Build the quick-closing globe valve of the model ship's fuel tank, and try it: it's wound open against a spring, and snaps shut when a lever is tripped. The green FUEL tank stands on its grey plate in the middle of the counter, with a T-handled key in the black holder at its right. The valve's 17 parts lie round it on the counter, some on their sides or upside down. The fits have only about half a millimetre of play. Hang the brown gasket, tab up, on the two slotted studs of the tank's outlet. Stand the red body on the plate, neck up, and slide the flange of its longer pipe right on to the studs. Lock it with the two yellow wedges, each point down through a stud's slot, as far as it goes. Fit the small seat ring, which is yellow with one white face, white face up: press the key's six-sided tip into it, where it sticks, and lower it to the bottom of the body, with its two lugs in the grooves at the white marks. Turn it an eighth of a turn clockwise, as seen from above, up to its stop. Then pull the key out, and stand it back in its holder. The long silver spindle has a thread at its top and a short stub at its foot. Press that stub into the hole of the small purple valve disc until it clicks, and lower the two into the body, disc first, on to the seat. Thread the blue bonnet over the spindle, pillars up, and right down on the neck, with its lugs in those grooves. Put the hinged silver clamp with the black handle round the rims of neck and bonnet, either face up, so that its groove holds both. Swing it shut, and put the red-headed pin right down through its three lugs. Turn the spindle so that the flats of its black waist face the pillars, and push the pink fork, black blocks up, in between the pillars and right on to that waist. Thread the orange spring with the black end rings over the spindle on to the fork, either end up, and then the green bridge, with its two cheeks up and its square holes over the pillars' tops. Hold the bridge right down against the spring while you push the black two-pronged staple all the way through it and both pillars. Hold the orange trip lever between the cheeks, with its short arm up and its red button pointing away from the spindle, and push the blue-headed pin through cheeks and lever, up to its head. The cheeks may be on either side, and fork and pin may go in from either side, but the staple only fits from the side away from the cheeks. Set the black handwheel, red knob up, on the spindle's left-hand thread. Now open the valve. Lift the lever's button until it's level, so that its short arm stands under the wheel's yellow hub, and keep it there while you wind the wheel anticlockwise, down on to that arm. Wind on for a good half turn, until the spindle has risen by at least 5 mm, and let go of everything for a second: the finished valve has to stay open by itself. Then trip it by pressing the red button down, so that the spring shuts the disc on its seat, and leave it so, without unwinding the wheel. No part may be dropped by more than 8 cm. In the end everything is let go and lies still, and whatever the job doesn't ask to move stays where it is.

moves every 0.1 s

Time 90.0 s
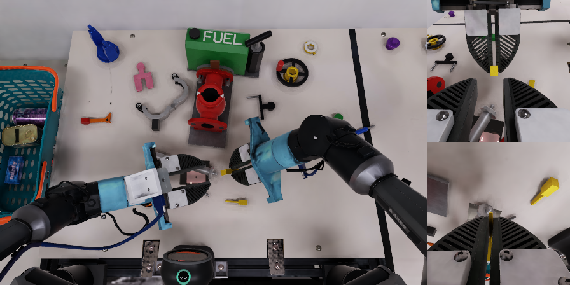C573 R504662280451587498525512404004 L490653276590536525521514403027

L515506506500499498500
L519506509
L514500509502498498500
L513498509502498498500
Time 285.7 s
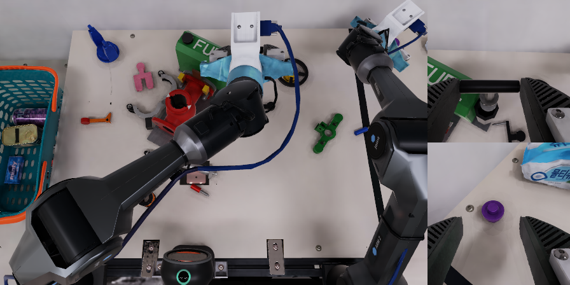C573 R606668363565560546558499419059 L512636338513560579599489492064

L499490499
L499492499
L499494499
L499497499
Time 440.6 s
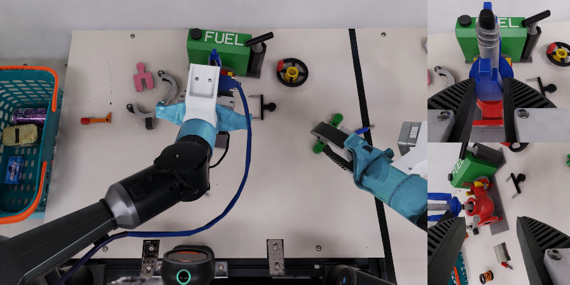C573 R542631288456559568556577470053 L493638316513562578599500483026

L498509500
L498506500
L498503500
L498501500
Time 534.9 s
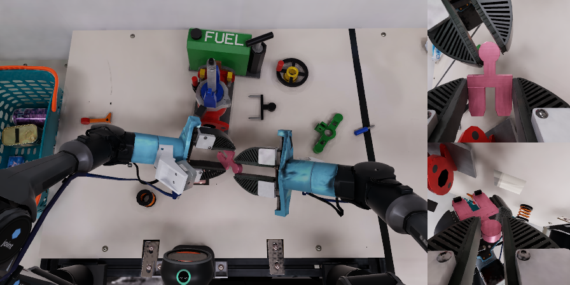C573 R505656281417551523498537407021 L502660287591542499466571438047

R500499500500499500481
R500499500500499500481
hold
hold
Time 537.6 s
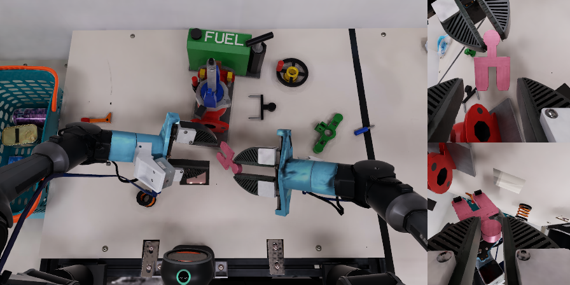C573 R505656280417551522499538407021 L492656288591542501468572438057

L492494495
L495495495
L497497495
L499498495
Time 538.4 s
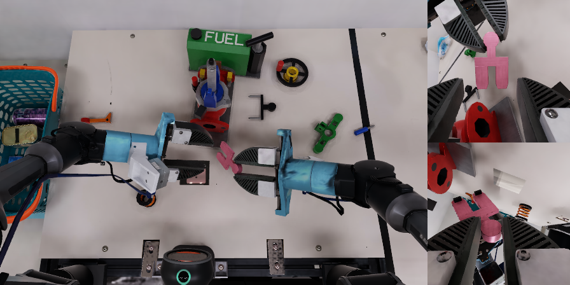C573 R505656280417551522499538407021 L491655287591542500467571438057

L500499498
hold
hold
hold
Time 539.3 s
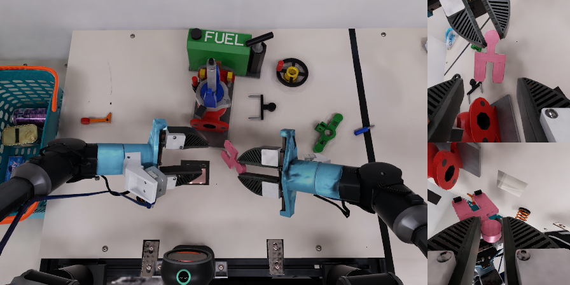C573 R508653280421556525504546412021 L488651285590541514477572434057

R512489505518493482490 L489487508503473501500
R511489506518492481490 L487486508503473500500
R510489506518492481490 L485485508502473499500
R510490507519492481490 L483485508501473499500
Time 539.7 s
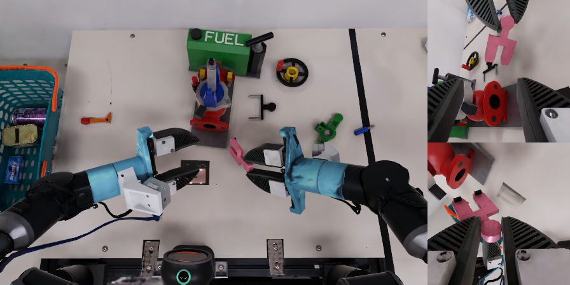C573 R511651281430565529522558422021 L485646286583540540496574433057

R510490508519492481490 L482484508499474497500
R509489510519492482490 L480484507497474496500
R509488512520493482490 L479485506494475494500
R509487513521493482490 L479486505491477493500
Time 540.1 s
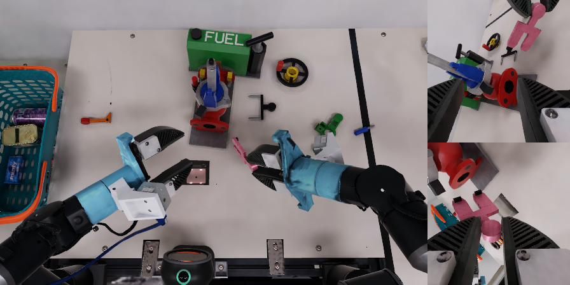C573 R513650281440573533541564435021 L479639287571536560519572434057

R509487514522493483490 L480488504488479492500
R509486515522493483490 L481489503486480491500
R508485516522493484490 L481489504485481491500
R508483517523493484490 L481487505485482490500
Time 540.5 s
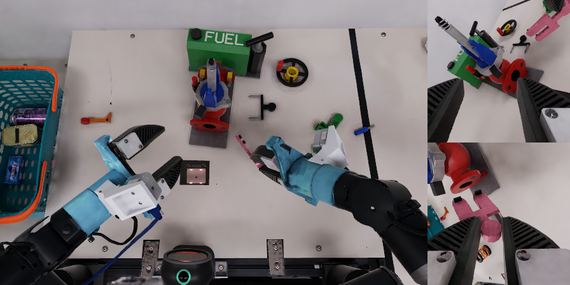C573 R516649283450576541558565451021 L473635288560538570542559431057

R507482518524493485490 L482487505485483488500
R506481519525493486490 L483488504485484488500
R505481519525492487490 L485490502484485488500
R504482518525492487490 L487490501483485488500
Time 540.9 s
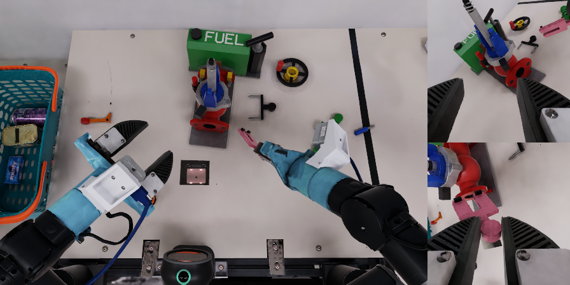C573 R518647286458574553572562470021 L467632289554542573560541432057

R504484516525491488490 L489492499482486488500
R503484516525491488490 L490493498482486488500
R500483516525489489490 L489493498483487489500
R496482515524487491490 L487493499483486489500
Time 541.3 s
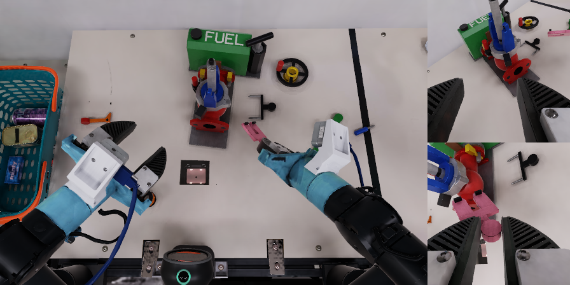C573 R521646290464567565583555489021 L464629289548549573575519437057

R492482513524485492490 L487494499483487489500
R489482512524483492490 L487494499482486487500
R491482514525484490490 L488495499482487487500
R495482517525486489490 L489495499483488488500
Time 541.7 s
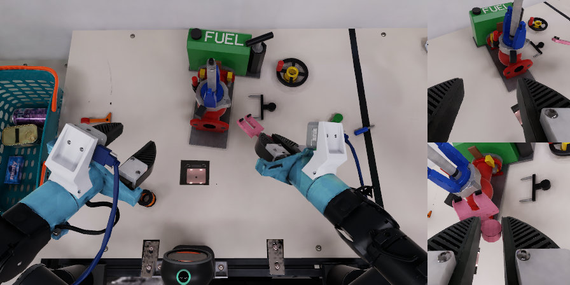C573 R520644293459557571588547513021 L459628289544556571586497450057

R500483521525489487490 L489495498483488488500
R504486523525492485490 L489496498483489488500
R505479529524495487490 L491498498484490488500
R507471536523498490490 L493500498486492489500
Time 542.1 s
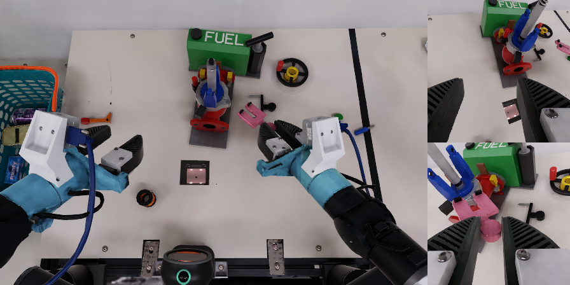C573 R522643300460548578591529529021 L454626289542561568591476465057

R506467537521498492490 L496500497488494491500
R500462540522494493490 L494500498487493490500
R494459542524489492490 L493500498485492489500
R489464539522484492490 L492500498485490486500
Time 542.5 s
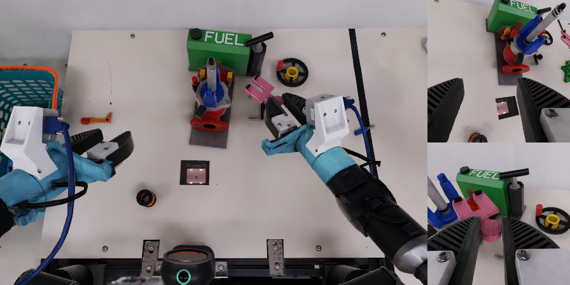C573 R525637312461537584592514536021 L450625289541564565590461480057

R485469533520481492490 L492501498485490485500
R483481523515478493490 L492502498485490485500
R482490517511475493490 L492502498485491484500
R484502508506474493490 L493502498486491483500
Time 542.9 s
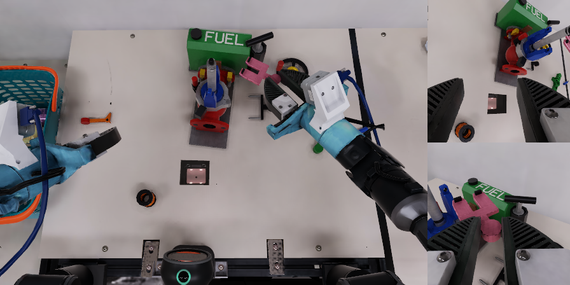C573 R523635321448532579583500555021 L445626289543566561583445502057

R486511501503473493490 L493502498488491483500
R487515494500476495490 L494502499490492484500
R489514492499480497490 L496503498491494487500
R489511491499484499490 L498505497492496489500
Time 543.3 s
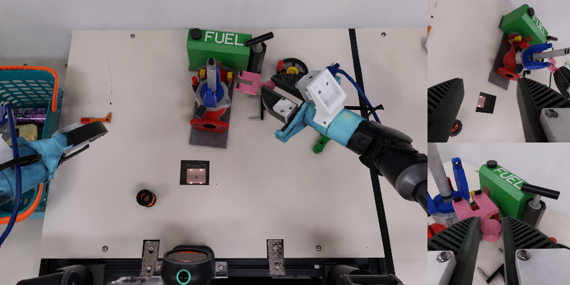C573 R521643320434538565569497572021 L441626289545565561573433518057

R490507493499487500490 L500505497494498491500
R491501495500491500490 L502504497495500493500
R490498497501494501490 L502504497496500494500
R489496499502495501490 L501504497496499494500
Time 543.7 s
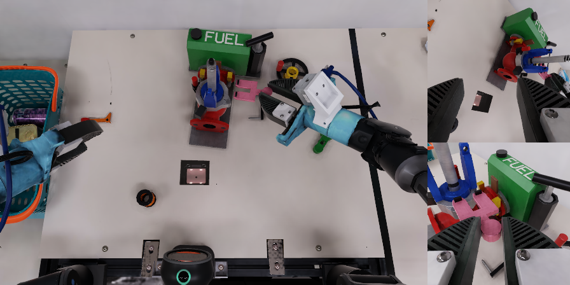C573 R521646319431541560565498576021 L439627289546565561567430524057

R488497500503496502490 L499505498496498493500
R487497500503496502490 L499505498495498493500
R486497500503496502490 L499504498495499493500
R486497499503496502490 L501504498496499493500
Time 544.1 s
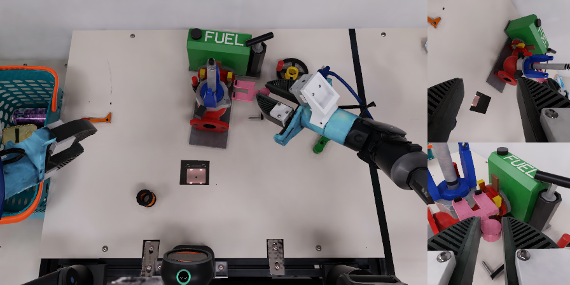C573 R520648320430540559564498576021 L437628289545564562561427530057

R488496499503497502490 L503503497497501494500
R490494499503497502490 L505502497498502496500
R491494498502497502490 L507501498499504498500
R492495497502497501490 L507501498499504498500
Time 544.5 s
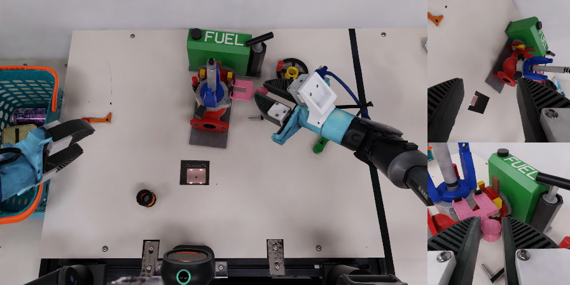C573 R519648320430540560564498576021 L436629289546564562559426533057

R492495497502497501490 L507501498499504498500
R492495497502497501490 L506501498499504498500
R494495497501497501490 L506500498499503498500
R495496498 L504500499
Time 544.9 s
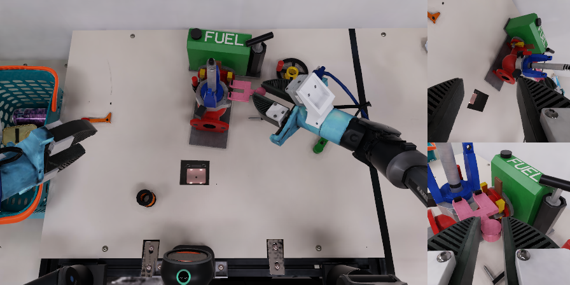C573 R518648320429539559563498577021 L437629289548563561559425532057

R497496499
R498497499
R499498500
R499498500
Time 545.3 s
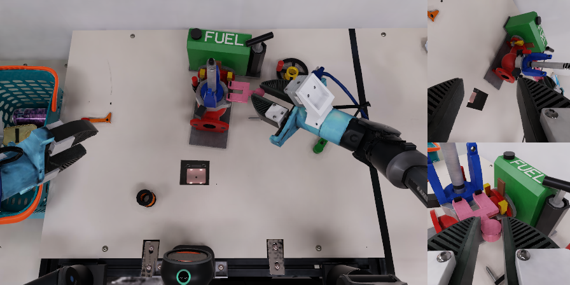C573 R517647319428539558562498578021 L437629289549563560558425532057

R500498501
R500498501
hold
hold
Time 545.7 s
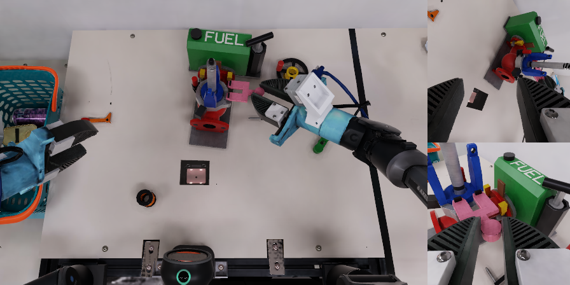C573 R517647319428539558562498578021 L437629289549563560558425532057

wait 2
R496500500501501501490
R493500500
R492501500
R493503499499502501490
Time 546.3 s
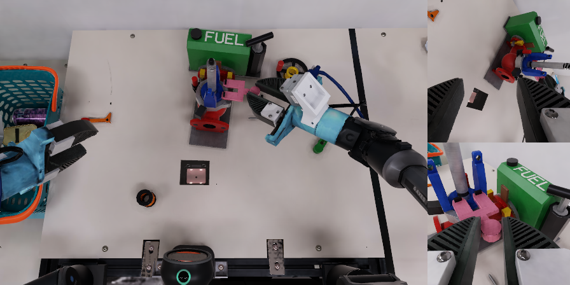C573 R514646319427536558562497579021 L437629289549563560558425532057

R494505499
R495507499498502501490
R497508499
R500508499
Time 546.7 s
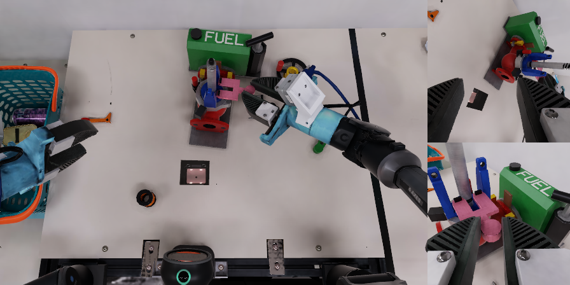C573 R511645320427535559562498578021 L437629289549563560558425531057

R502509499498502500490
R502510499498502499490
R502510499498502499490
R502510499497502499490
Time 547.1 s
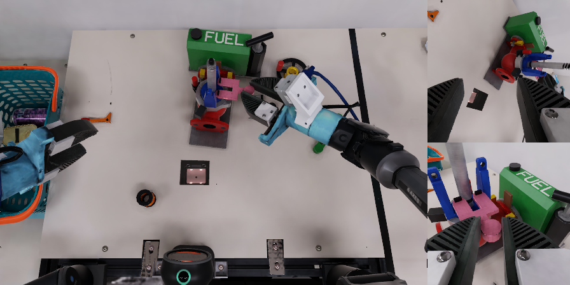C573 R511645320427535559563498578021 L437629289549563560558425531057

R503508499
R502505499
R501503499
hold
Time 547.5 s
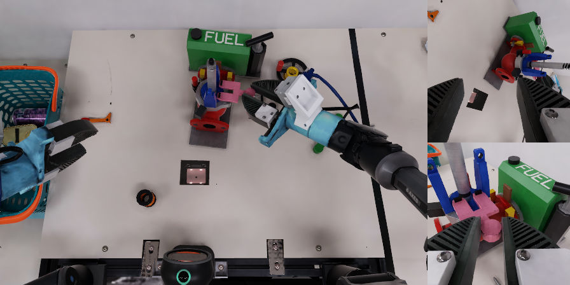C573 R512647319428537559563499577021 L437629289549563560558425531057

hold
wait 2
R497499501
R494499501500499500490
R493499502
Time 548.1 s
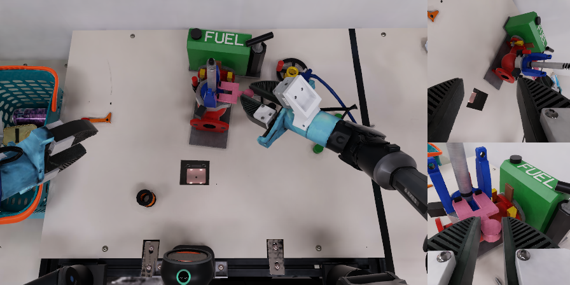C573 R511648319428537559563499577021 L437629289549563560558425531057

R496498503
R497497503
R497496503
R497495503
R498495502
R498495502
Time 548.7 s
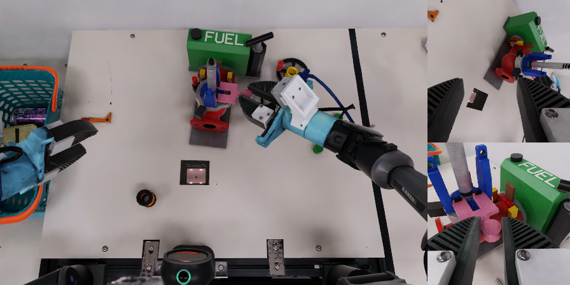C573 R510648319428538559563500577021 L437629289549563560558425531057

R498496502
R499496502
R500498501
hold
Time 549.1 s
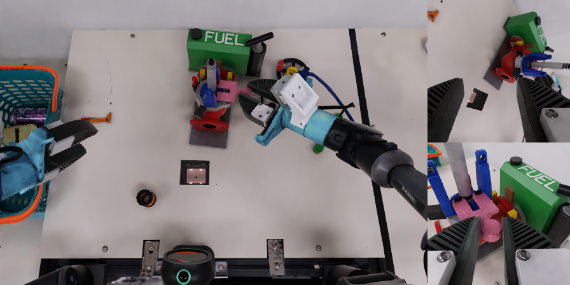C573 R510647320428537559563499578021 L437629289549563560558425531057

hold
hold
hold
R500499499
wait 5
R497499500
R495499500
R494499501
R493499501
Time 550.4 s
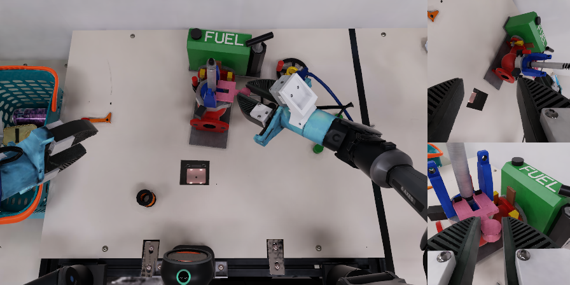C573 R509647320428537559563499578021 L437629289549563560558425531057

R492499501
R492499501
R495500501
R499500501
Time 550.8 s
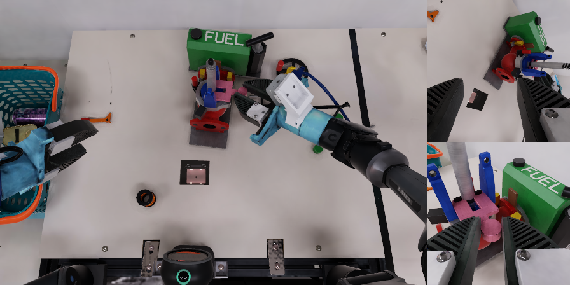C573 R508647320428537559563500577021 L437629289549563560558425531057

R502500501
R504499500
R502499500
hold
hold
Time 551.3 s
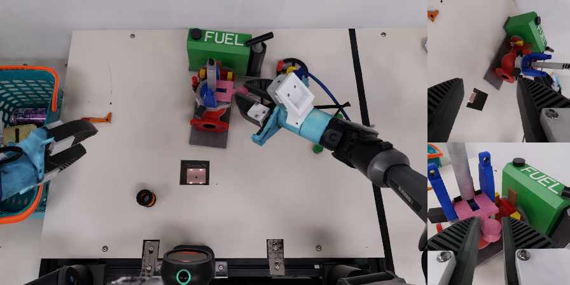C573 R508647320428537559563499578021 L437629289549563560558425531057

hold
R497500500
R492500500
R489500501
R488500502
R491500501
R491500501
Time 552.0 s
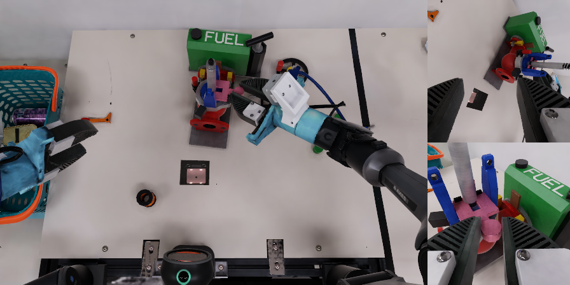C573 R506647320428537559563500578021 L437629289549563560558425531057

R490500502
R491500502
R491500502500500501490
R490500502
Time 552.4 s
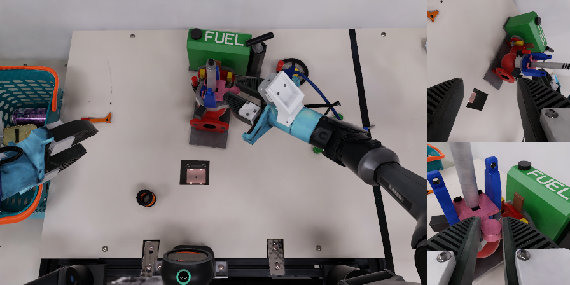C573 R504647320428537558563500578021 L437629289549563560558425531057

R491500501
R494500501
R496499501
R496499500
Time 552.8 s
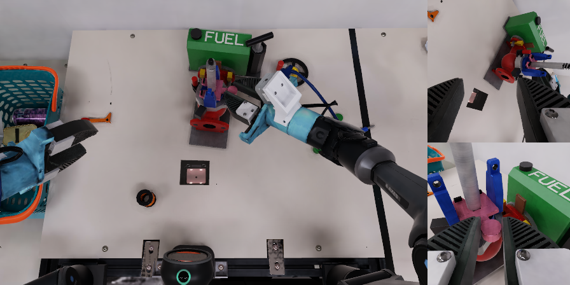C573 R503647321428537559563501577021 L437629289549563560558425531057

R497500500
R497500500
R497499500
R497500500
R497500500
R497500500
R497500500
R498500500
R498500500
R497500500
R499500500500499500514
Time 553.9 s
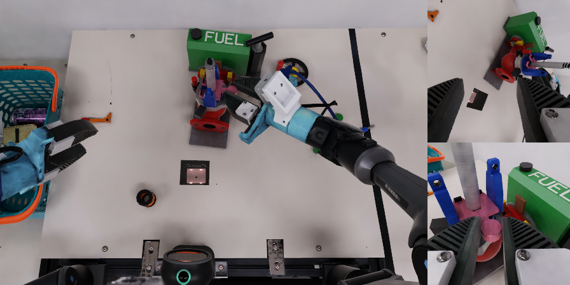C573 R502647321428536559563500578021 L437629289549563560558425531057

R501500500500499500514
R500500500500500500512
R502502499
R503503499
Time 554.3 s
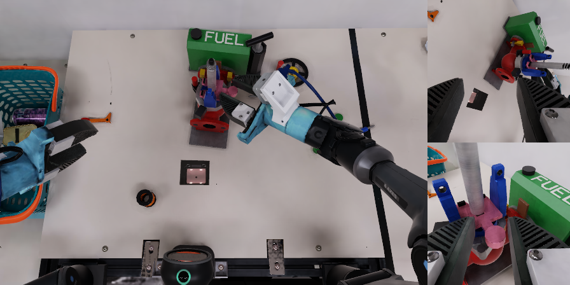C573 R501646321427536558562500578034 L437629289549563560558425531057

R505503500
R505503501
R504503500
R503503500
R503503500
R503503500
R503503500
R503502500
R502502500
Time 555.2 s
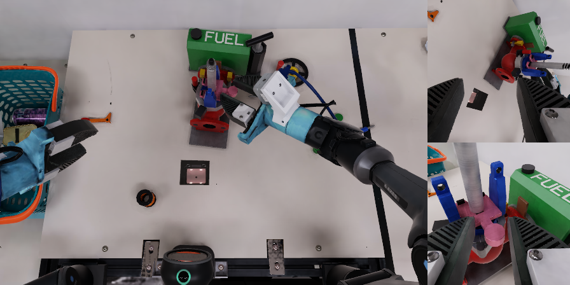C573 R502647321427536558563500578034 L437629289549563560558425531057

hold
hold
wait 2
R504498497
R508496494
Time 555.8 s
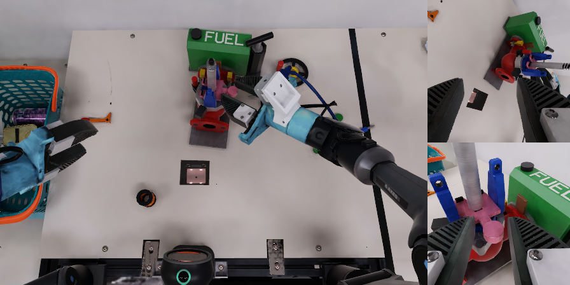C573 R503647320428537559563500578034 L437629289549563560558425531057

R509494492
R505493494
R503493494
R503493494
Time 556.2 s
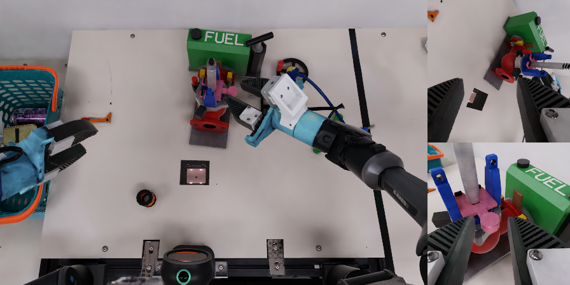C573 R506647319429538559564500577034 L437629289549563560558425531057

R503492493
R503492492
R503492492
R501493494
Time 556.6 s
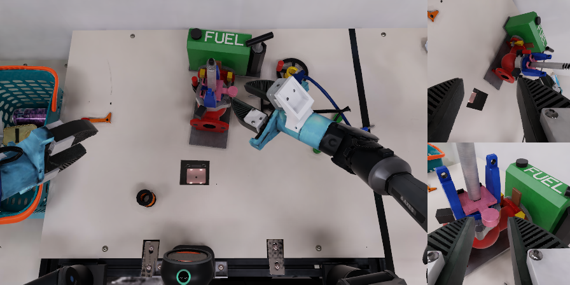C573 R508646317429538559564500577034 L437629289549563560558425531057

R499494496
R498495497
R498495498
R498496498
